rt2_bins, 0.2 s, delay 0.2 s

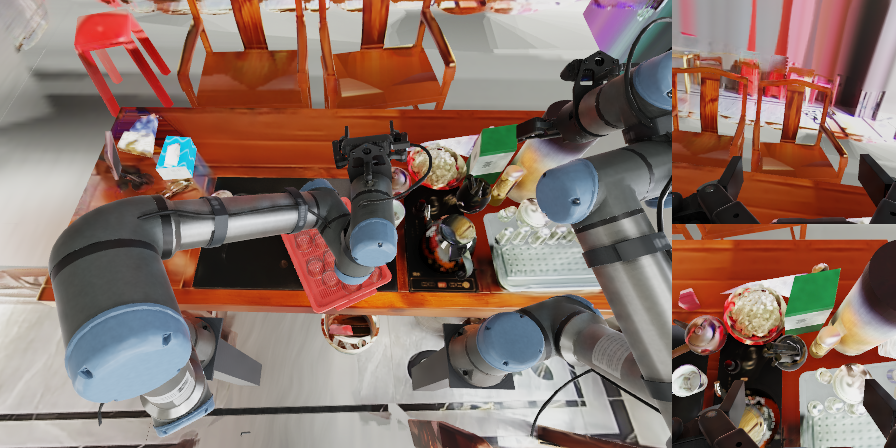R 374 -439 1175, 49 0 -87, 2 -100 0, 87. L 394 -80 1182, 99 0 -13, 2 -99 16, 88. Camera -148 -35 1745, 48 3 -88, 3 -100 -2

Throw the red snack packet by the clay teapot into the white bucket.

0 128 128 128 128 128 128 2 161 108 101 132 149 124 0
